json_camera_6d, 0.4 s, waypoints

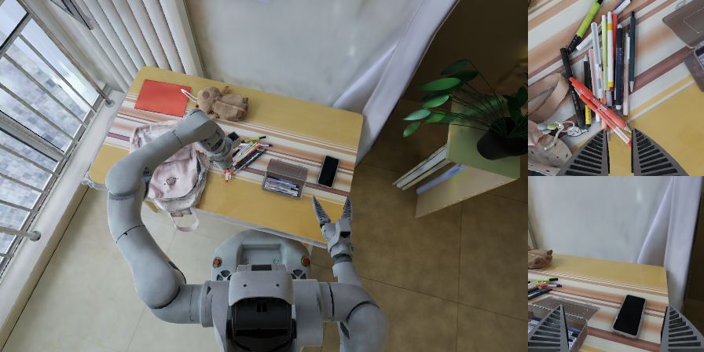R 255 89 1115, -1 -75 66, 100 -1 0, 119. L -157 -39 1265, 5 27 96, 70 67 -22, 29. Camera 1277, 1 -33 -94
{"right": {"position": [0.255, 0.089, 1.115], "rotation": [-0.001, -0.663, -0.749, 1.000, -0.006, 0.004], "gripper": 0.119}, "left": {"position": [-0.157, -0.039, 1.265], "rotation": [0.708, -0.688, 0.159, 0.705, 0.673, -0.224], "gripper": 0.029}}

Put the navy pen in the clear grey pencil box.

{"right": {"position": [0.255, 0.089, 1.115], "rotation": [-0.001, -0.663, -0.749, 1.000, -0.006, 0.004], "gripper": 0.119}, "left": {"position": [-0.147, -0.058, 1.269], "rotation": [0.741, -0.643, 0.194, 0.671, 0.703, -0.235], "gripper": 0.030}}
